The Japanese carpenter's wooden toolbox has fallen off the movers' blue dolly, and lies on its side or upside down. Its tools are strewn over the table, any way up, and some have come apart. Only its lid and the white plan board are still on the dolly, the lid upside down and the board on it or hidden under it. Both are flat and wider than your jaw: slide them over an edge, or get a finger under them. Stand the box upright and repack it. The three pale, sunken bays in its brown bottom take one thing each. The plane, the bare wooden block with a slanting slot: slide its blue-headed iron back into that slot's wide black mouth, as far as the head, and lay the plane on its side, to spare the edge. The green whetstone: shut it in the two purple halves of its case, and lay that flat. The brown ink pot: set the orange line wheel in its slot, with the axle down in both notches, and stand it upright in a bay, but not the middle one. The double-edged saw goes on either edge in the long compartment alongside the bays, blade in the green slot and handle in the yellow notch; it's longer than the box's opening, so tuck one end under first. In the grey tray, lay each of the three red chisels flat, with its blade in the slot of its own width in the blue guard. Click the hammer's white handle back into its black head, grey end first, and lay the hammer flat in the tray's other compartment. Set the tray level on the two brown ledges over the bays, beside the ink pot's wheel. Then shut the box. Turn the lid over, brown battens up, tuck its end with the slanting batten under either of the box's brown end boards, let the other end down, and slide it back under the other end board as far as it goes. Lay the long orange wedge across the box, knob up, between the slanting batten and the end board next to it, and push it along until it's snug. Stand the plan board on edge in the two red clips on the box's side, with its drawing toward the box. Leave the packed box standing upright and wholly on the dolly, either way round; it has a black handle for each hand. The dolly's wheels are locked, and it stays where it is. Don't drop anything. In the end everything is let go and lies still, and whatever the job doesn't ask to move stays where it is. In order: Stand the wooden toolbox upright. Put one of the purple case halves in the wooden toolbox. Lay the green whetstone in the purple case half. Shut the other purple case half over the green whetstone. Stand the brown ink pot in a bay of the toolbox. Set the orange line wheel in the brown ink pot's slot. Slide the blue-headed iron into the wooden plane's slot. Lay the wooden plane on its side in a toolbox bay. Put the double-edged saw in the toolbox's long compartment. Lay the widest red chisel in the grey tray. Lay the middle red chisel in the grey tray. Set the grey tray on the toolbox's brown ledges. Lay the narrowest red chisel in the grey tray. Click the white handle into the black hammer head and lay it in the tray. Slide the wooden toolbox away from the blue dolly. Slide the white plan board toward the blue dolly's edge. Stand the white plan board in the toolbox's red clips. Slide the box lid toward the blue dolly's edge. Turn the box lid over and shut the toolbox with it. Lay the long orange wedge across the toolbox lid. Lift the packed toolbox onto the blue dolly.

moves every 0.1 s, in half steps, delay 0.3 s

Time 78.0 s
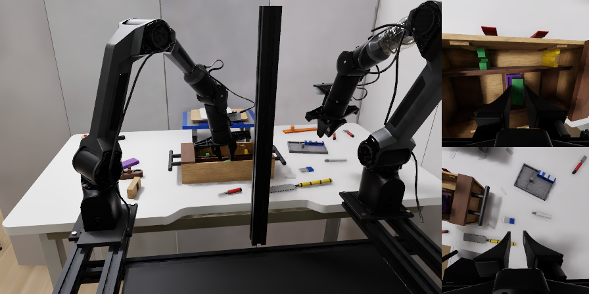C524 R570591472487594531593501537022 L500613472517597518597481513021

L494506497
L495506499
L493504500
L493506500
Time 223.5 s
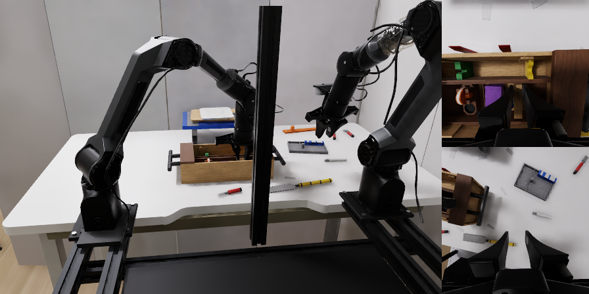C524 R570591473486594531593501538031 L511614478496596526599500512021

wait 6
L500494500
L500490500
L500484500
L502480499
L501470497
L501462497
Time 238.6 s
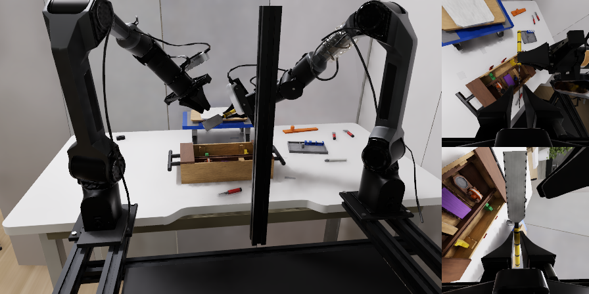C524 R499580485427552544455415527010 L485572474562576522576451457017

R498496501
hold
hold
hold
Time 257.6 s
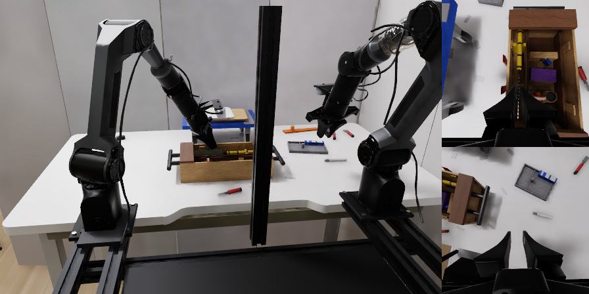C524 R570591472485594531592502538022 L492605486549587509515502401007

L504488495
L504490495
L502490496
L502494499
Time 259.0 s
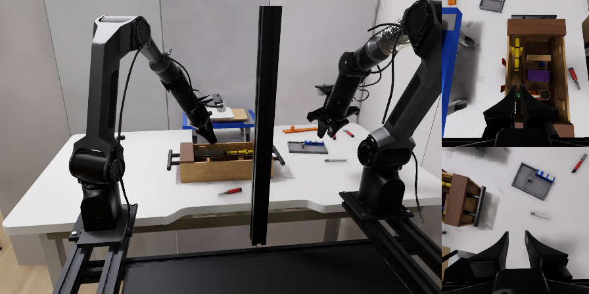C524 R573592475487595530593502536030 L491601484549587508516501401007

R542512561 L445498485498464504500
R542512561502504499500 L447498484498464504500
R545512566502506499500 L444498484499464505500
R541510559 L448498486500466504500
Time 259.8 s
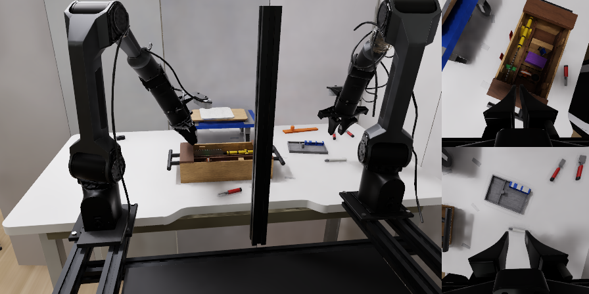C524 R587597495489595529596502530030 L475597475540589521550498414007

R546514559499504498500 L443496482499464505500
R542512552499504498500 L449496483500468504500
R542512552497506499500 L446496483500466504500
R545514557497506499500 L442496480498464504500
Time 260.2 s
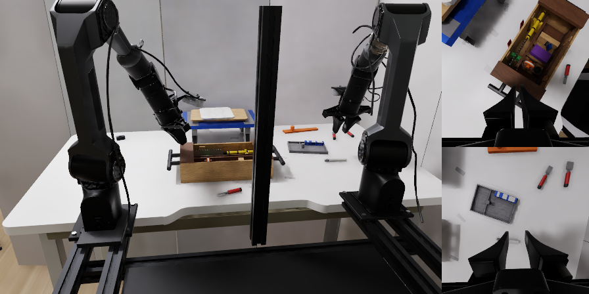C524 R595600505491595529596501526030 L468596471534591525565497424007

R541512550 L449498483498466504500
R543514551497506499500 L448498482498466504500
R547514554497506499500 L445496477498464504500
R542512549 L450498478498468504500
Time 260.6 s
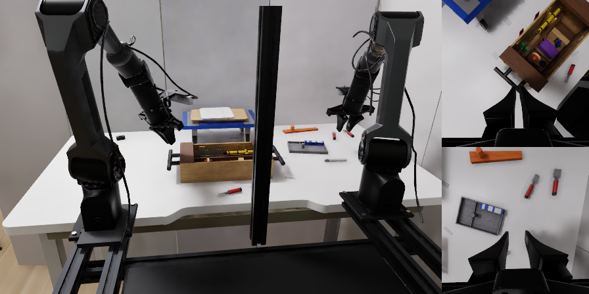C524 R602603515492595529597502522030 L459594468527592530578498437007

R545512550498506497500 L448498475495468503500
R548512555496506498500 L446500471495466503500
R544510548496506498500 L452500473495470503500
R541510543496506498500 L455502475495472503500
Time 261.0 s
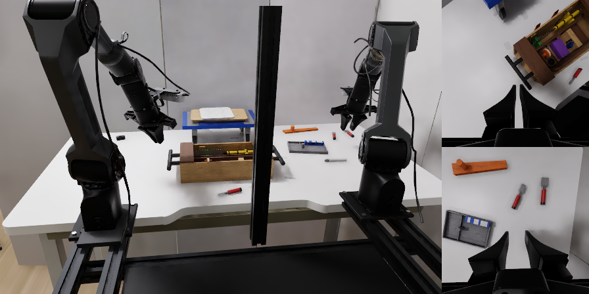C524 R609605525492596528598502519030 L452592465519592534588499453007

R537510536496504498500 L459504477495474503500
R533508534499504498500 L462504478497476502500
R529506527499504498500 L467506482497480502500
R520502514 L477506488497486502500
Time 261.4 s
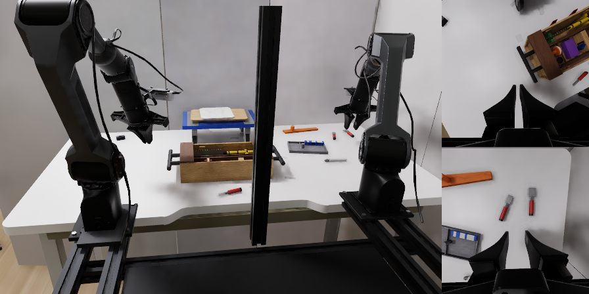C524 R615608534494596527599502516030 L444591461512593535595500468007

R516500512 L481506490497488502500
R516500512498502497500 L482506489498490501500
R517500513 L482506489498490501500
R516500512 L482508489498490501500
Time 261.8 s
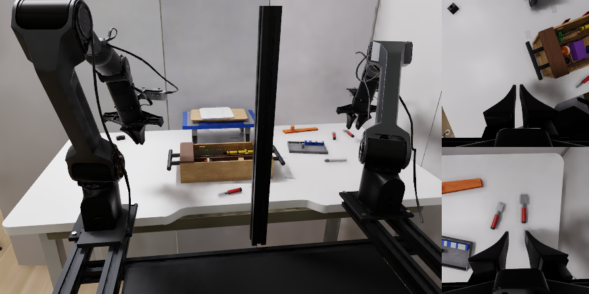C524 R619609539494596527599502514030 L440590459508593535597500477007

R515502510497502499500 L484508488497490502500
R517500509 L484508488497492502500
R516500507 L485506490498492501500
R511498503 L489506493
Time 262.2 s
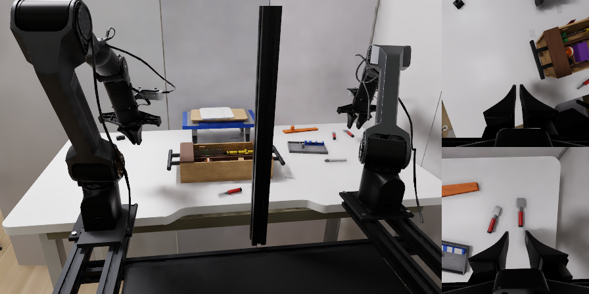C524 R621610541494596527599502514030 L438590458506594535598500482007

R507498500 L493506495
R504498500 L495508496
R504496500 L495508496
R503496498 L496506498
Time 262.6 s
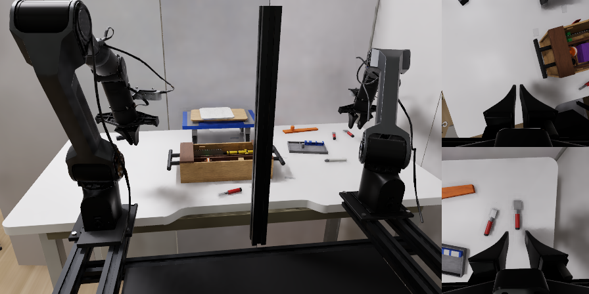C524 R623611543494596526599502513030 L437590457504594535599501485007

R503496498 L497504499
R503496498 L499502503
R503496498
L500500504
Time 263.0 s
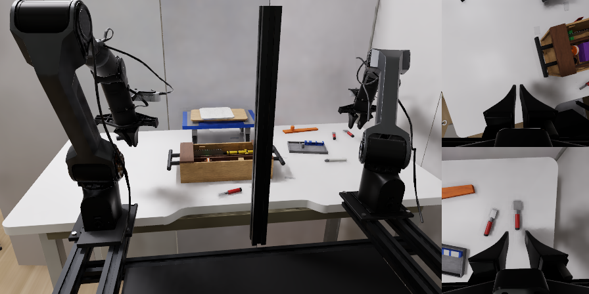C524 R623611543494596526599503513030 L436591456504594534599500486007

L500500504
hold
hold
hold
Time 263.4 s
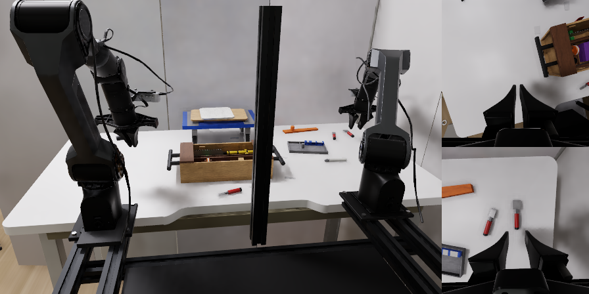C524 R623611543495597526599502513030 L436591456504594534599500486007

hold
hold
hold
hold
hold
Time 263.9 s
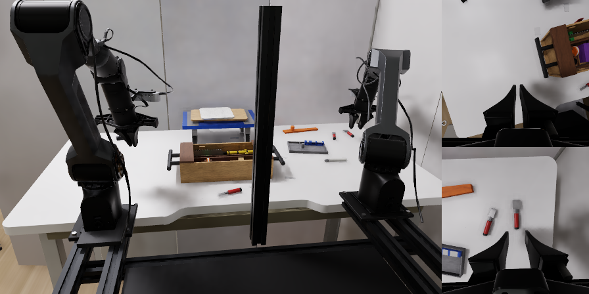C524 R623611543495597526599502513030 L436591456504594534599501487007

hold
R497516506502502499500
R496528509
R496534514
R494534510500502500500
R496534509
R494530510
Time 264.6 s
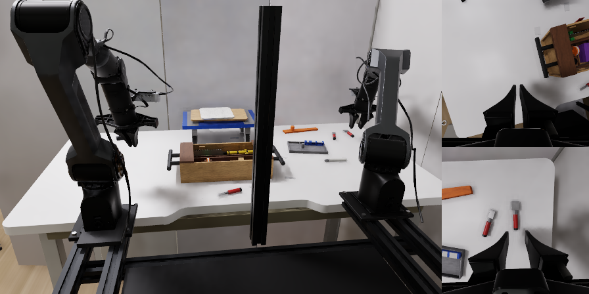C524 R624611543496596527599501512030 L436591456504594534599501487007

R494528513
R495526515
R496526516
R496524516
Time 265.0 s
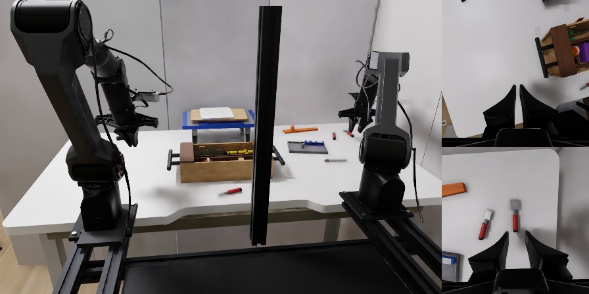C524 R624615543495597525599502510030 L436591456504594534599501487007

R495518515
R495514512
R495510512
R497508511
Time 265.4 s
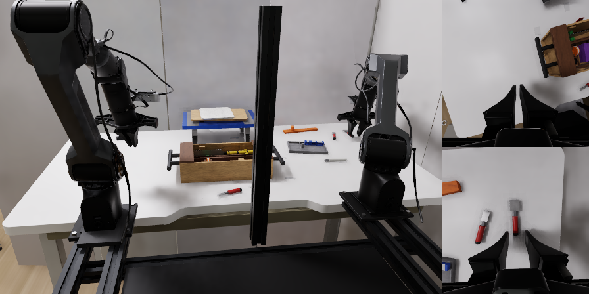C524 R624618544495597525599502510030 L436591456504594534599501487007

R497508511
R494508510
R495506507
R496504505
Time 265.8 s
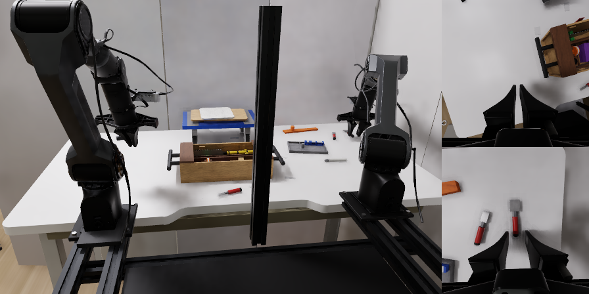C524 R624619544496597525599502510030 L436591456504594534599501487007

hold
hold
R501500502500500500469
R500500500500500500469
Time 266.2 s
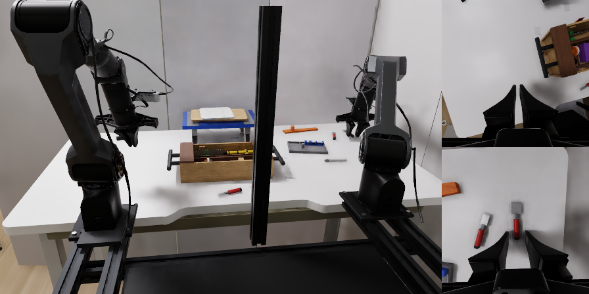C524 R623620545496596526599501511030 L436591456504594534599501487007

R500500500500500500484
R501500497500500500490
R501500497500500500490
R501500497500500500490
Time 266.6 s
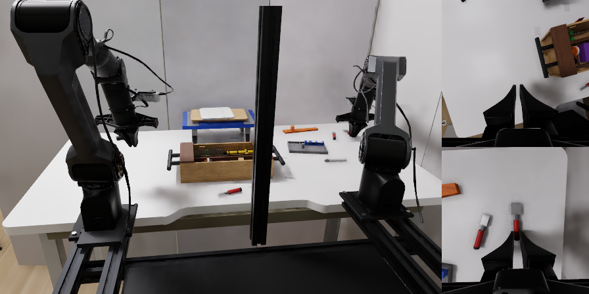C524 R623620546496596527599501511010 L436591456504594534599501487007

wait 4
R498480497
R497460495
R479450475496504500490
R461448456494508501490
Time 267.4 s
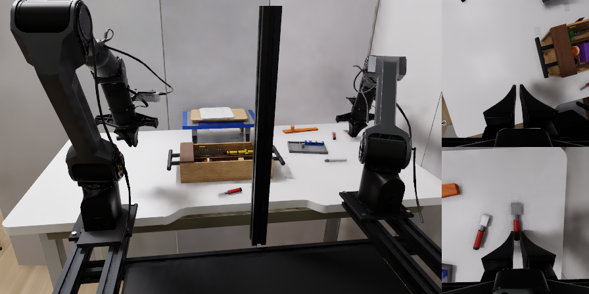C524 R623620546496596527599501511010 L436591456504594534599501487007

R462464462494506501490
R454478457494506501490
R450486450496508500490
R443486441493510500490
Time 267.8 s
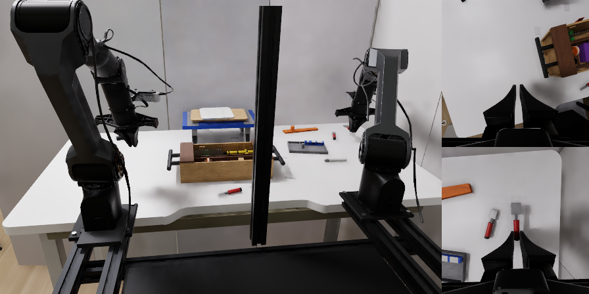C524 R620613542496597525600501508010 L436591456504594534599501487007

R460488463497508499490
R461486465497508499490
R454486457497508499490
R446484446496510500490
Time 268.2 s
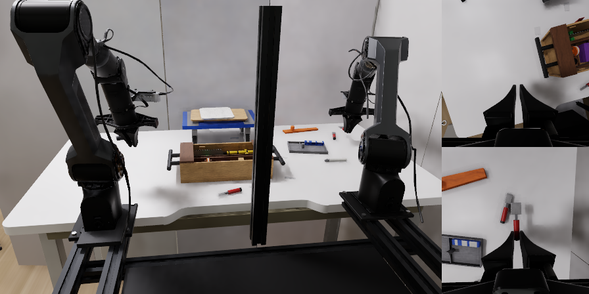C524 R611610532497598521600502504010 L436591456504594534599501487007

R460488463497506499490
R458488464497508499490
R454486457497508499490
R447484445496510500490
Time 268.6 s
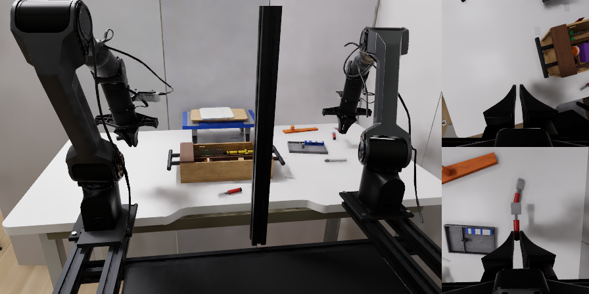C524 R604608524498598518600502500010 L436591456504594534599501487007

R460488463497506499490
R459488461497508499490
R455488454496508500490
R446486443494510501490
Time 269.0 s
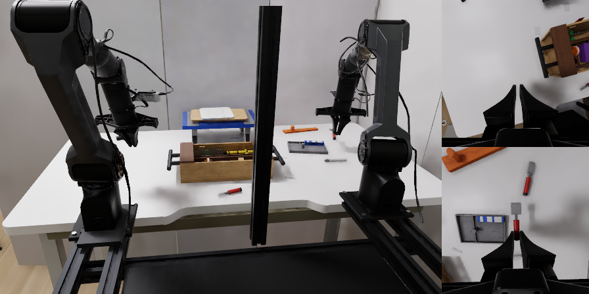C524 R596606517499599515600502495010 L436591456504594534599501487007

R461490460496508500490
R467508466496508500490
R470524471495506499490
R472530472496506500490
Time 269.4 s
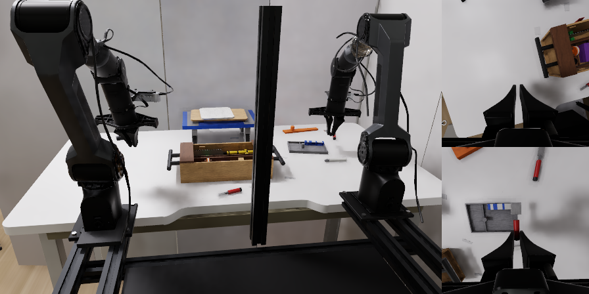C524 R588604509499599513600502491010 L436591456504594534599501487007

R478520483
R490522494
R498522504
R501524506
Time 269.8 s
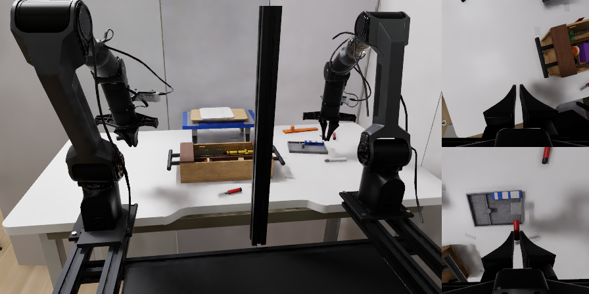C524 R583607504500599511599502488010 L436591456504594534599501487007

R502526503
R503528501
R503526501
R504526502
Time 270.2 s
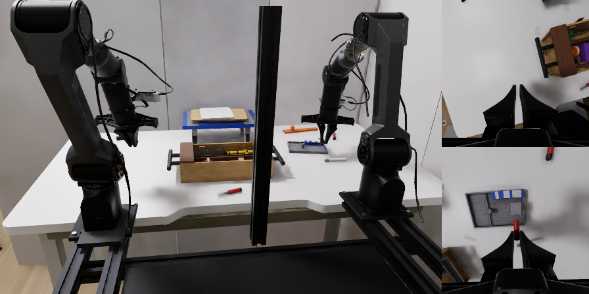C524 R583610504499599512599502487010 L436591456504594534599501487007

R504524502
R503518501
R502512499
R502508496
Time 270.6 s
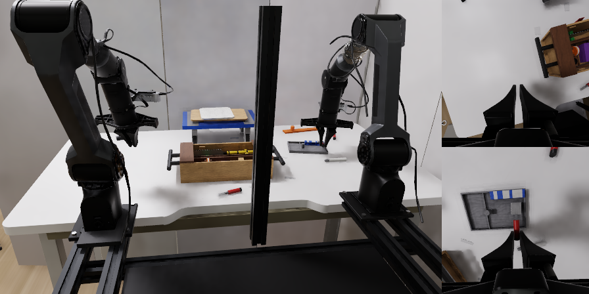C524 R582613505499599512599502487010 L436591456504594534599501487007

R502508496
R502506499
R502504499
hold
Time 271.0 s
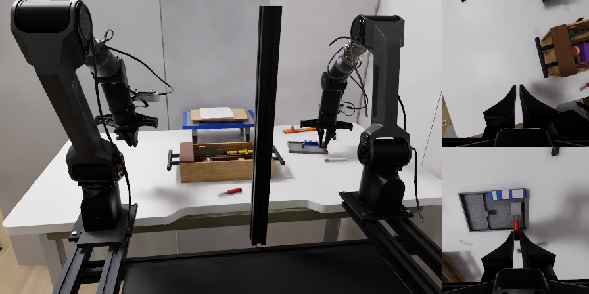C524 R582614505500599512599502487010 L436591456504594534599501487007

hold
hold
hold
hold
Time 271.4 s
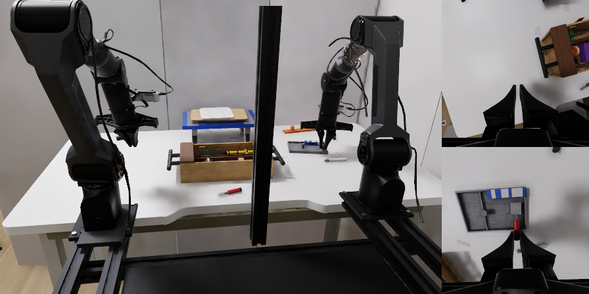C524 R583615504500599511599502487010 L436591456504594534599501487007

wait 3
R502504503502502499490
R505506504
R504508507
R504510507
R502508508
R501504509
R501500509
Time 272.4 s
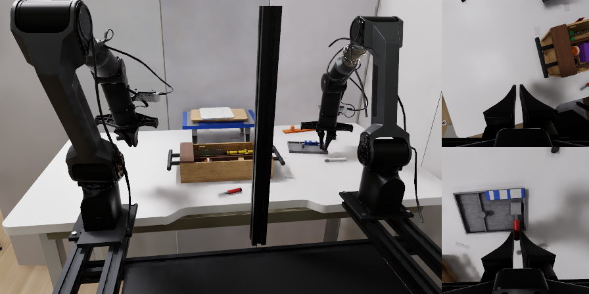C524 R583616505500599511599501487010 L436591456504594534599501487007

R500496512
R502496515
R500496516
R501496518
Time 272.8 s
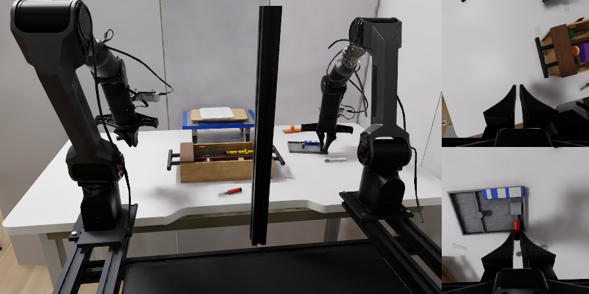C524 R583617505500599510599501486010 L436591456504594534599501487007

R501496518
R502496515
R501496509
R499496505
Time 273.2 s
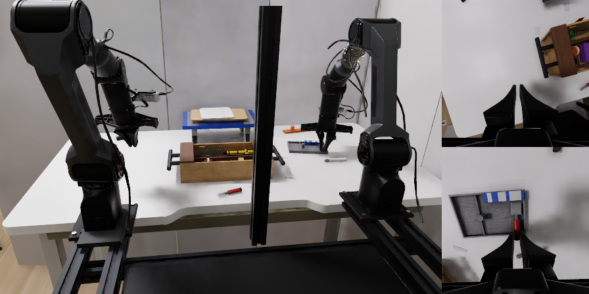C524 R583617506500599511599501486010 L436591456504594534599501487007

R500496504
R500496504
R500496504
R499498503
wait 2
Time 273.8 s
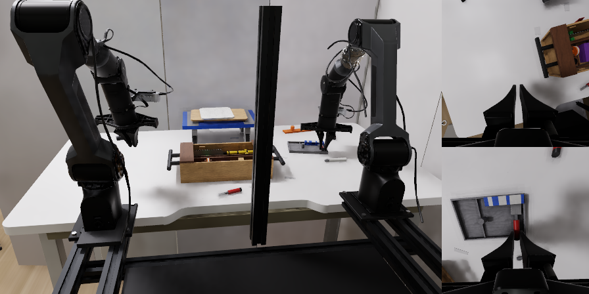C524 R584617507500599512599501486010 L436591456504594534599501487007

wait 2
R500500504500500500507
R501500506
R501500509
R502500508
